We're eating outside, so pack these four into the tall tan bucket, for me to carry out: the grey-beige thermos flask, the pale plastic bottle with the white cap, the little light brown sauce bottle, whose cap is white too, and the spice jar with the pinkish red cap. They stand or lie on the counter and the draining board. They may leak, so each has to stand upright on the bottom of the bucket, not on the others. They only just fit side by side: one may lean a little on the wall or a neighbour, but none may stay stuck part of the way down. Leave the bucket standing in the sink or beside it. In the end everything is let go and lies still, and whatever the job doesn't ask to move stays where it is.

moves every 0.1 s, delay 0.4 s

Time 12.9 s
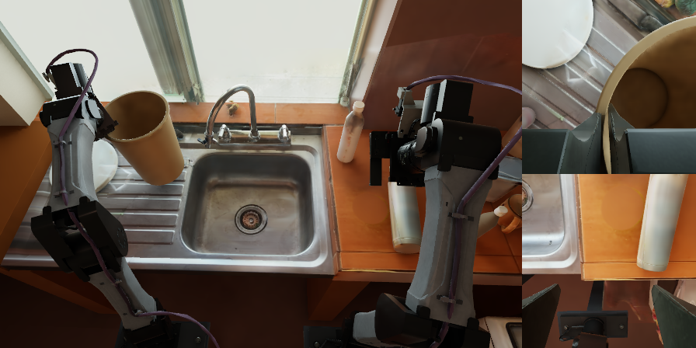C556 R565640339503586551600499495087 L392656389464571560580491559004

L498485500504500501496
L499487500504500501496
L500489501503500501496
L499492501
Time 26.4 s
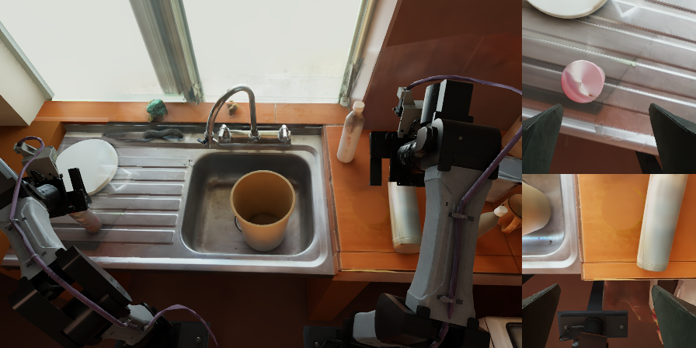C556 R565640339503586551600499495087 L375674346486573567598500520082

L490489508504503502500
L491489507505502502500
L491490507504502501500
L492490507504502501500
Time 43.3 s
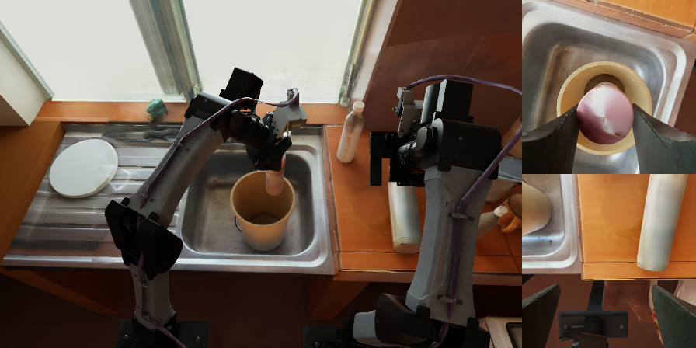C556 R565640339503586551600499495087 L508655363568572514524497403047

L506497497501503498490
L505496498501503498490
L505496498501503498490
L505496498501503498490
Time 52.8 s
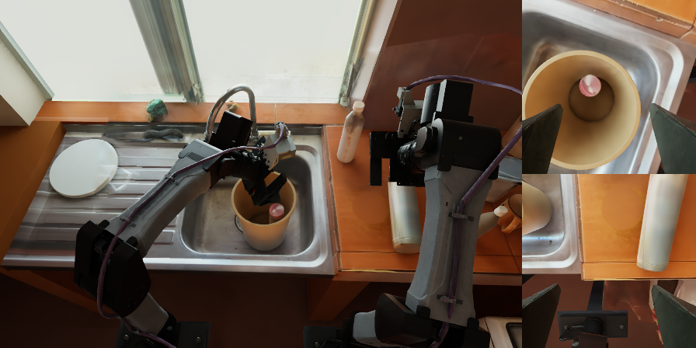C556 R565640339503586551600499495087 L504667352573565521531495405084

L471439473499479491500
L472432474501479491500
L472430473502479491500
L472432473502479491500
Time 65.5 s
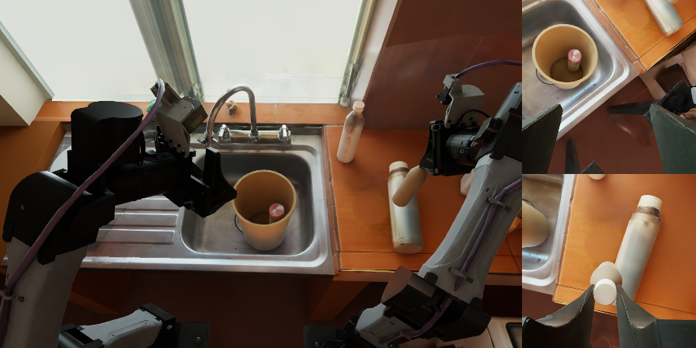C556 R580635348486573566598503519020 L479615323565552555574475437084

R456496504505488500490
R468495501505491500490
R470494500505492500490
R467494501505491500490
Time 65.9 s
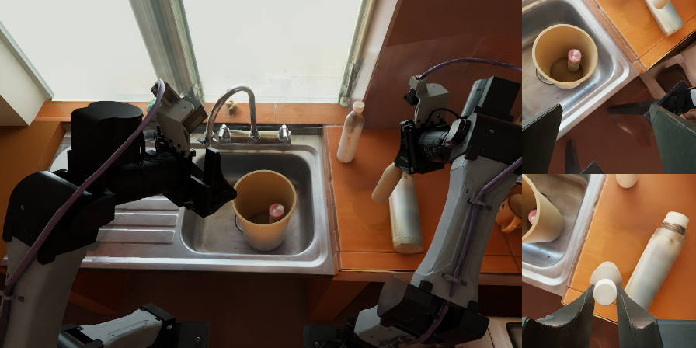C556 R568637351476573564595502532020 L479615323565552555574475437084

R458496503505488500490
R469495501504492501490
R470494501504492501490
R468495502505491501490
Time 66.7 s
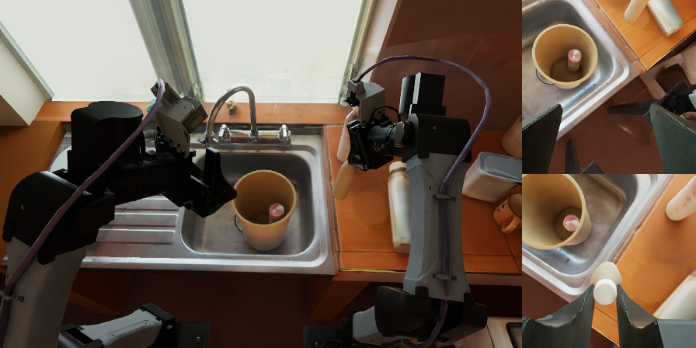C556 R544640355461572558584502554020 L479615323565552555574475437084

R459503509501488501490
R470501508502491501490
R471495509504491501490
R467490509506490502490
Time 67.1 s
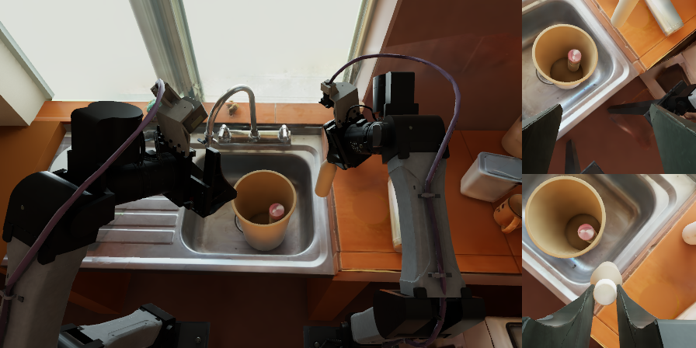C556 R532641356455571554577501564020 L479615323565552555574475437084

R458490511506488502490
R469490509505491502490
R469490509505491502490
R466488511506489503490
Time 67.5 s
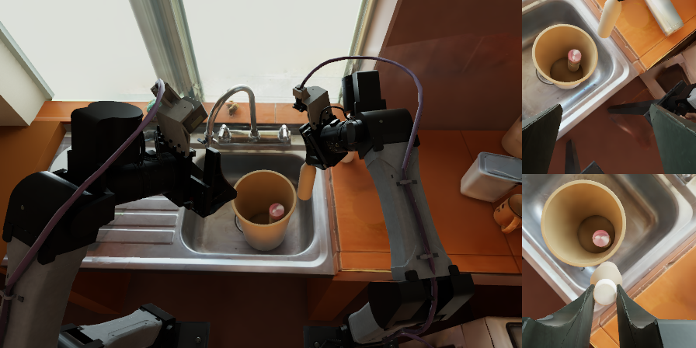C556 R521645358449573546569503573020 L479615323565552555574475437084

R457489511506487503490
R468490509505489503490
R467490508505489503490
R466487508506488504490
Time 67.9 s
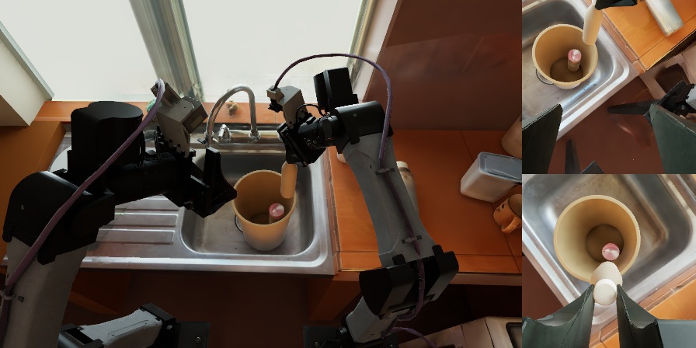C556 R510646360444573540560503580020 L479615323565552555574475437084

R464487506506487504490
R468490504505487504490
R478489503504490504490
R484493502504492504490
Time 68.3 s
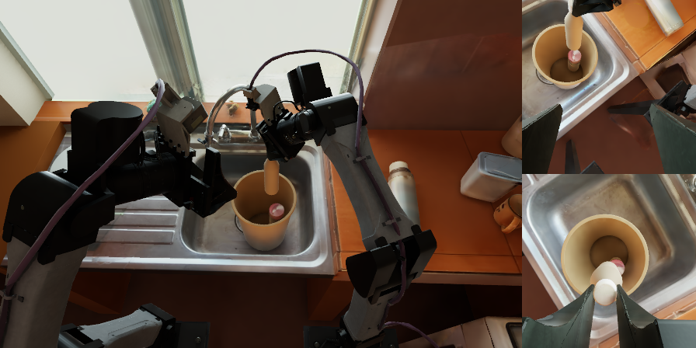C556 R499648363441573534552502585020 L479615323565552555574475437084

R488495502505494504490
R488497502505494504490
R490502499503494503490
R491502498502495503490
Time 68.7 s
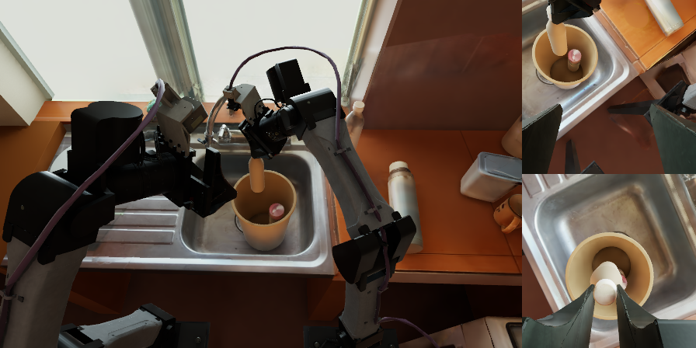C556 R490649365438573529544502590020 L479615323565552555574475437084

R492500499503495503490
R492499498503495503490
R492498498503495503490
R493496498503495503490
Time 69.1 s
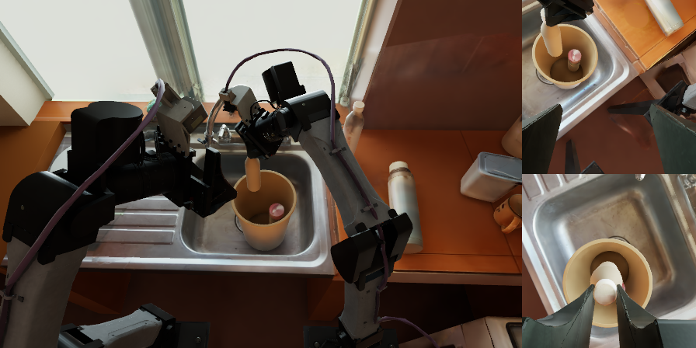C556 R488651366437572529542501591020 L479615323565552555574475437084

R494493498503495504490
R495492498503496504490
R495492498503496504490
R496492498503496503490
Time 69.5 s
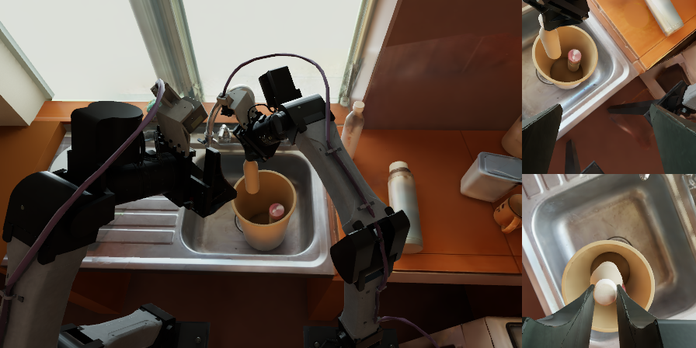C556 R487654366437572527541501591020 L479615323565552555574475437084

R496491498503496503490
R497491498503497503490
R498491499503498503490
R500493498
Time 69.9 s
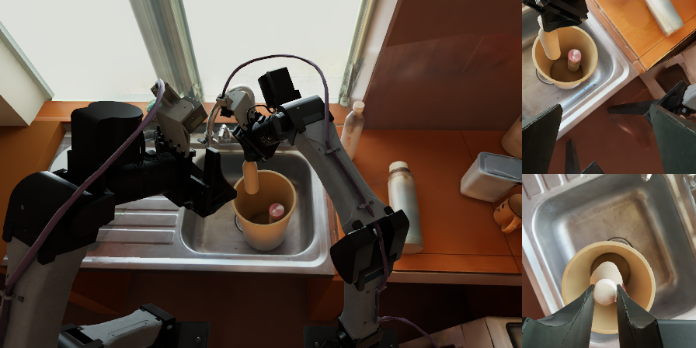C556 R486654366436572527540501591020 L479615323565552555574475437084

R501494497
R502493498
R501493499
R501496500
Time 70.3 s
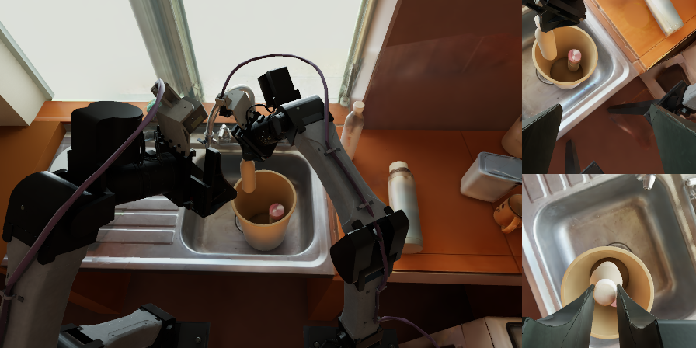C556 R485654367434570526538501593020 L479615323565552555574475437084

hold
hold
hold
R501515500499502498490
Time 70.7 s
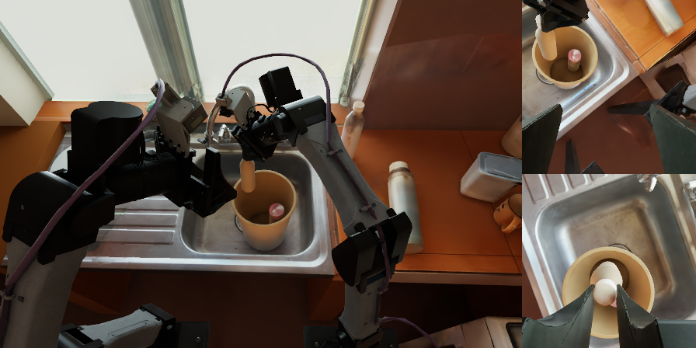C556 R485652366433569527537500593020 L479615323565552555574475437084

R502529500499504498490
R503541497498505497490
R503546496497506496490
R503537496497506496490
R503536497497506497490
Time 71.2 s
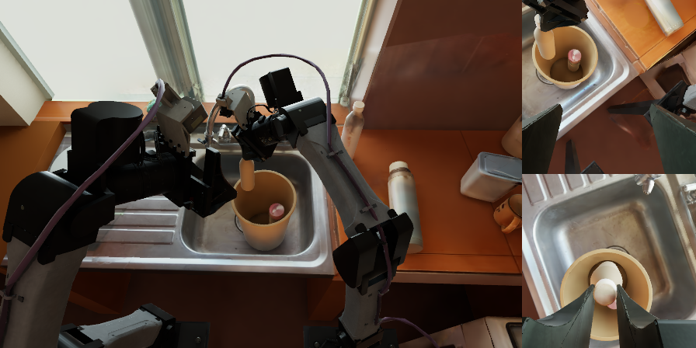C556 R485653366433568528537499593020 L479615323565552555574475437084

R503536499498505498490
R503529499498504498490
R503533498498503497490
R502537500499503498490
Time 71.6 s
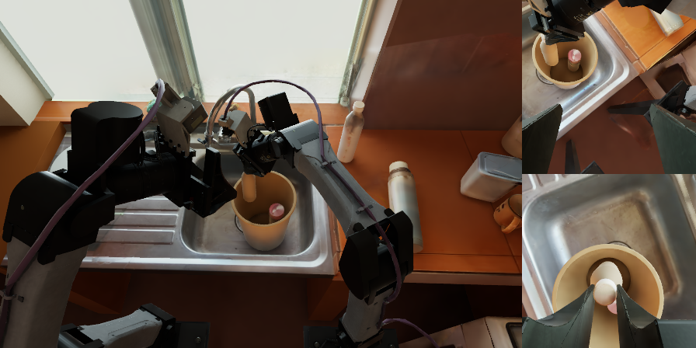C556 R485668366435570529540499592020 L479615323565552555574475437084

R502532499498503498490
R503535498497503497490
R501538500498503498490
R502537499497503498490
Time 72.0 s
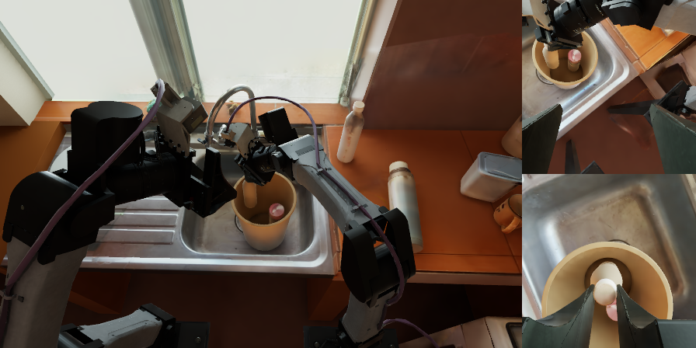C556 R485678366435570530541498591020 L479615323565552555574475437084

R503544497496503497490
R501549500496502497490
R502546499495502496490
R503553497493502495490
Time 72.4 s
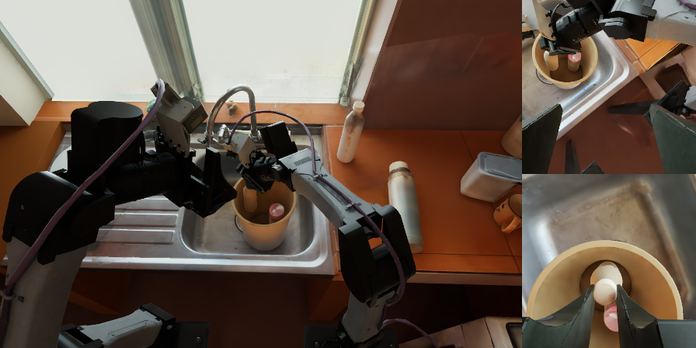C556 R485687366435569532541497591020 L479615323565552555574475437084

R502552497494502496490
R502550498495502496490
R503548496494502496490
R502542497495502496490
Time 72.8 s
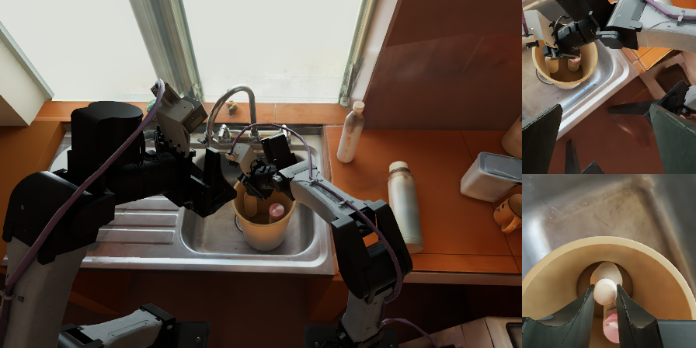C556 R485696366434568533541496591020 L479615323565552555574475437084

R502538498495502496490
R502534498495502496490
R502531497495502496490
R500529498495502497490
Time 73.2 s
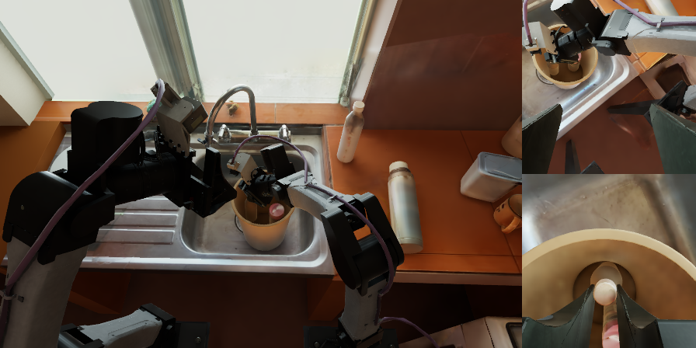C556 R485706366434568532541496591020 L479615323565552555574475437084

R499528499495502497490
R499526499495502497490
R498523500496502497490
R497522502496502497490
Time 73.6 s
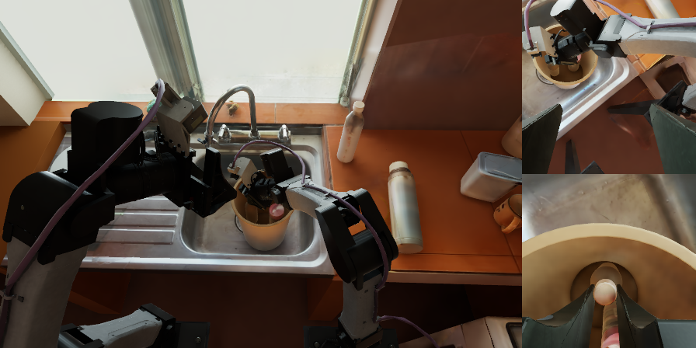C556 R485710367435569532541497591020 L479615323565552555574475437084

R497520502496503497490
R498518502496503497490
R498513503497503498490
R499512504498503498490
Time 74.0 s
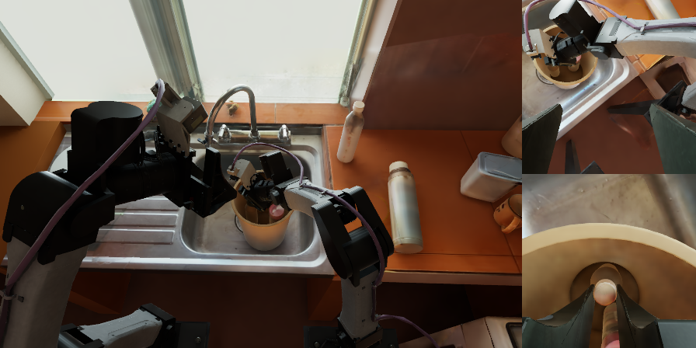C556 R484713367435569531541497591020 L479615323565552555574475437084

R499512504498503498490
R499512504498502498490
R500510503498502498490
R499504504
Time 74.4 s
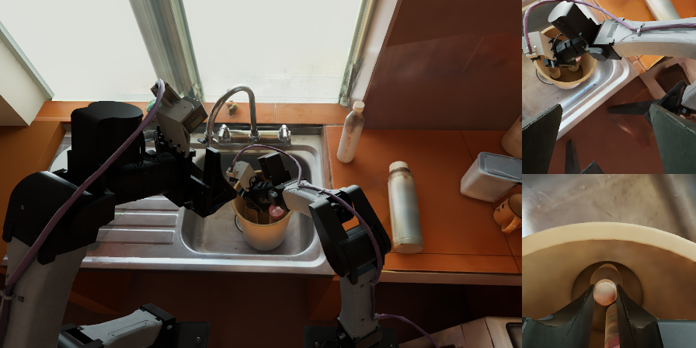C556 R484715366435570531541498591020 L479615323565552555574475437084

R499499503
hold
hold
hold
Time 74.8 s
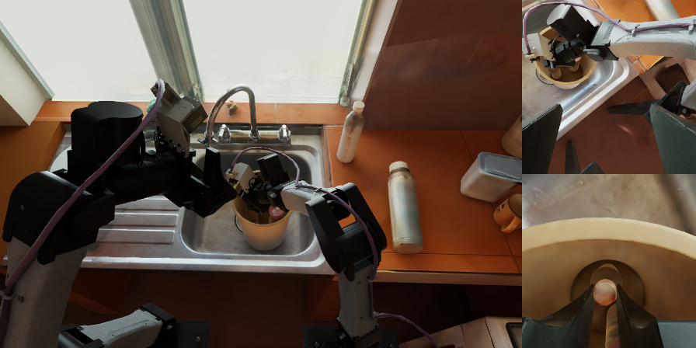C556 R484718367437571530543499590020 L479615323565552555574475437084

R500501500500500500519
R500500499500500500519
R500500500500500500516
hold
hold
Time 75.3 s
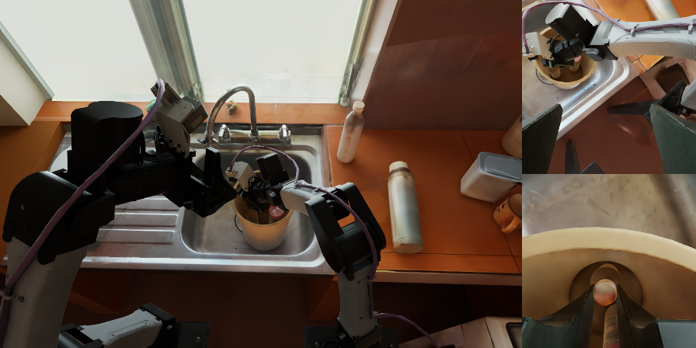C556 R484718368437571531543499590021 L479615323565552555574475437084

hold
hold
hold
hold
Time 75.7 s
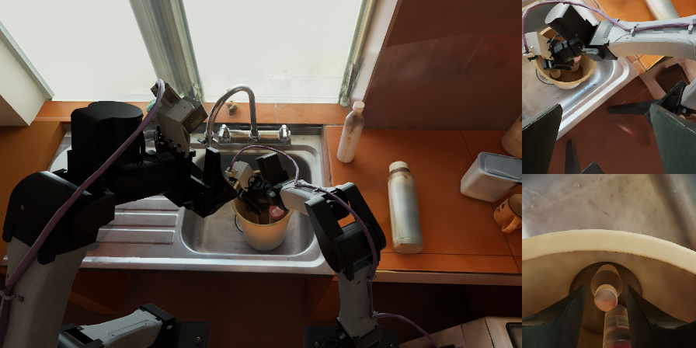C556 R484718368437571531543499590038 L479615323565552555574475437084

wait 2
R500486499
R500471499
R498447502
R496424507505500503500
R494408512508500505500
R494428511509500505500
R497434508507500504500
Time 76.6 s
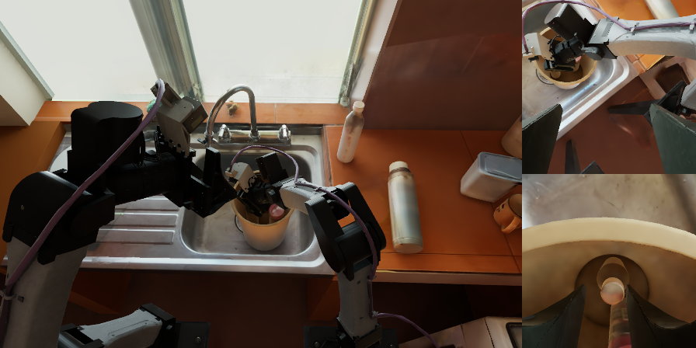C556 R485718365440575526543503590038 L479615323565552555574475437084

R509440505504503502526
R517431510505506504526
R527422518509510506515
R537420523510513506500
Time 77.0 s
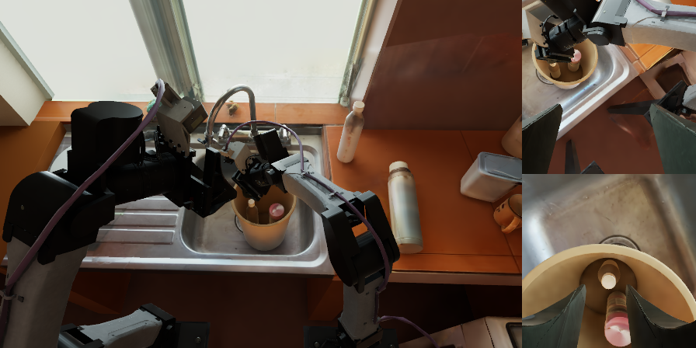C556 R484696368438573529543501590038 L479615323565552555574475437084

R544425523509515506500
R545430521509516505500
R546435520508517505500
R548436520508517505500
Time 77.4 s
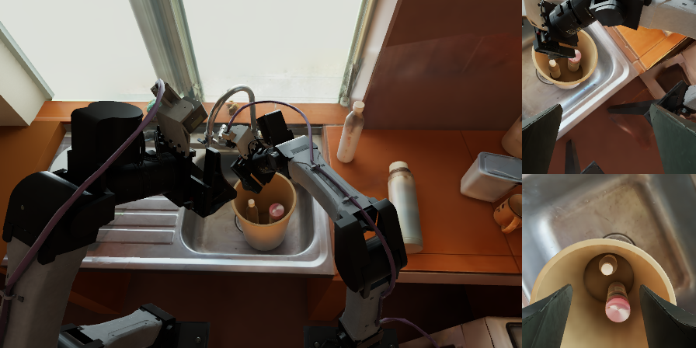C556 R488680369439573532548501588064 L479615323565552555574475437084

R552438521508518505500
R554440521509519505500
R550450519508518504500
R546461516506516503500
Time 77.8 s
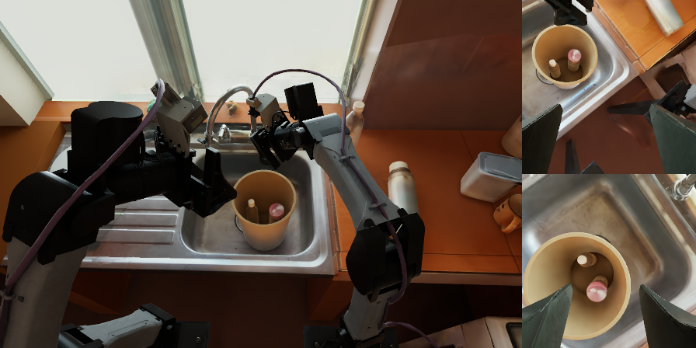C556 R501662377443568545561499579064 L479615323565552555574475437084

R543469515505515503500
R531481511503511502500
R533489512502512502500
R537492515502513502500
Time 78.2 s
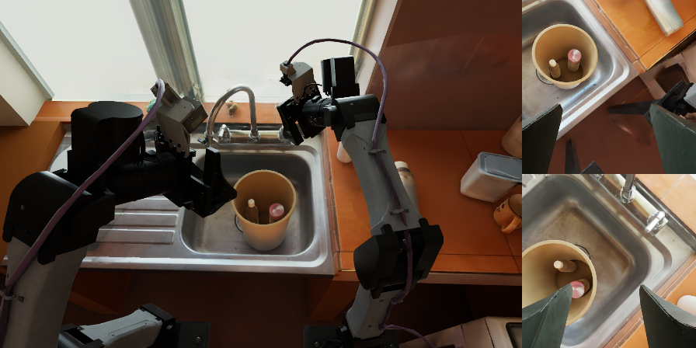C556 R516645384449562560575497566064 L479615323565552555574475437084

R545490520502516503500
R535491516503512502500
R535494516503512502500
R538497517503513503500
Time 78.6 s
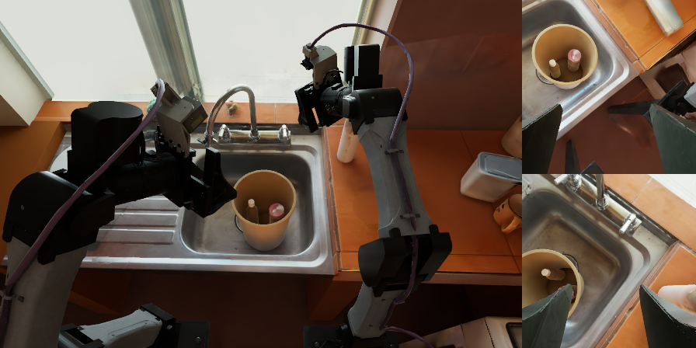C556 R526638387455558568582496557064 L479615323565552555574475437084

R546499520503516503500
R536502514502513502500
R533507512501512502500
R532511511501511502500
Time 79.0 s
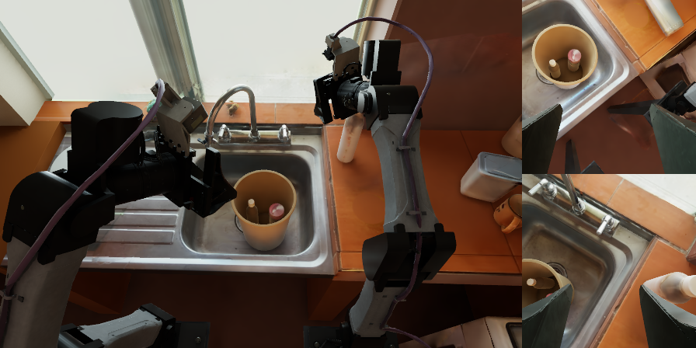C556 R536636392462554575588497547064 L479615323565552555574475437084

R535516510499512503500
R533516508498512502500
R527514506498510502500
R523515506498508502500
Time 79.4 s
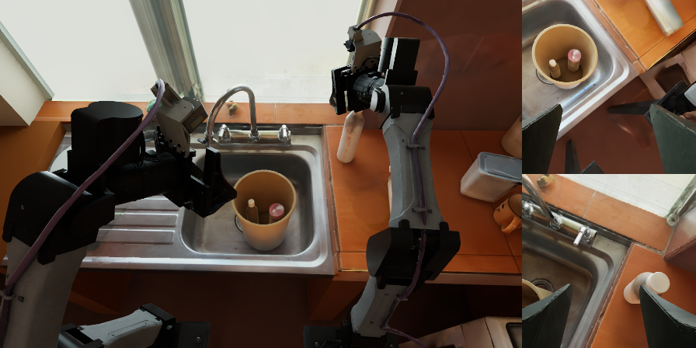C556 R546634397470548582593496536064 L479615323565552555574475437084

R521516505498507501500
R520516505498507501500
R519516504497506501500
R519516503497506501500
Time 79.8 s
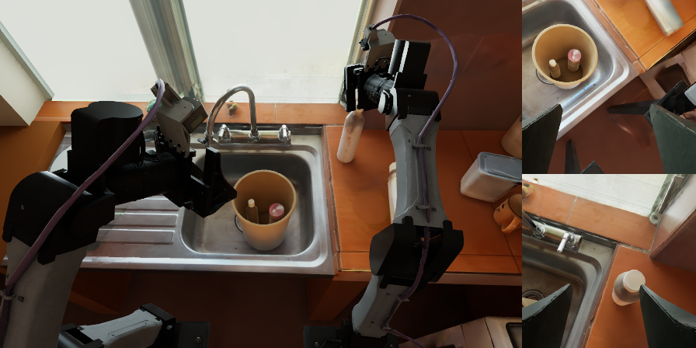C556 R553635400476546586596498528064 L479615323565552555574475437084

R520516504498506501500
R519515504498506501500
R516514501497505500500
R513513500497504500500
